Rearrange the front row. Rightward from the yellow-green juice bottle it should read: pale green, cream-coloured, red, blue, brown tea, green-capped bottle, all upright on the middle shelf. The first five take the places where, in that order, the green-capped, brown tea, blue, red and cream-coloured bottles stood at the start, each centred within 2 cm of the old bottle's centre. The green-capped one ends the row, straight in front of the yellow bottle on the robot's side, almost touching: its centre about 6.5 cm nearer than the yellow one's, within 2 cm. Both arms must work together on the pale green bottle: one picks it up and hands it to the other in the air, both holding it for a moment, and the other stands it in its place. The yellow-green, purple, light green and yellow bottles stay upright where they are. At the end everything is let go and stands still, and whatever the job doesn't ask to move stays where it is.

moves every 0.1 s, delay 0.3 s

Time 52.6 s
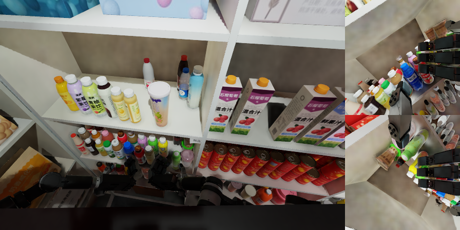C547 R504690337532507595595496469055e595645260 L430691337474508596597500526054e351631244 E500548

hold
hold
hold
R500503505
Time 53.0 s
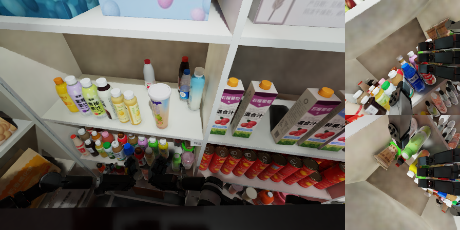C547 R506688337532507595595496469055e597642261 L432688337474508596597500526054e353629245 E500548

R501506511
R503507513
R503506512
R502506511
R502506511
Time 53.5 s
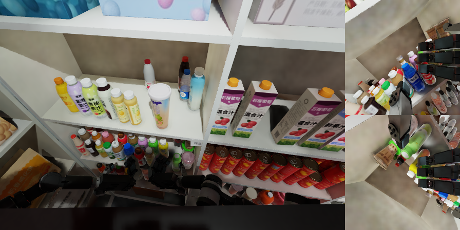C547 R506689340531507595595497469055e597642263 L432688337474508596597500526054e353629245 E500548

R502505510
R502505509
R501504508
R501503505
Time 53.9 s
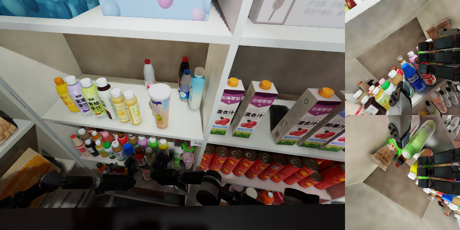C547 R507692345532507595595497469055e597642266 L432688337474508596597500526054e353629245 E500548

R501502505
R501502506
R502502506
R502502505
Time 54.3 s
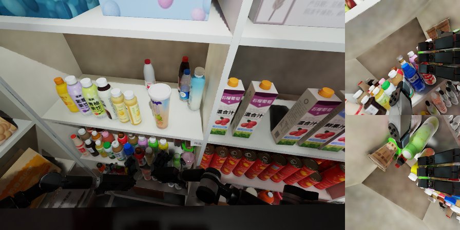C547 R508693348532507595595497469055e598642269 L432688337474508596597500526054e353629245 E500548

R500501505
R499501505
R499500504
R499500501500501500460
